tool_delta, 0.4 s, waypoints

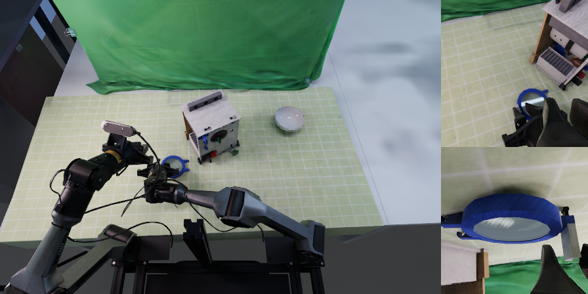R -227 879 413, -15 70 70, -99 -12 -8, 28. L -229 649 365, 25 69 68, 95 -3 -31, 18. Camera 934, 0 87 49, 100 0 0

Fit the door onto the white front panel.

R502504505498500499501 L500500500500500500499
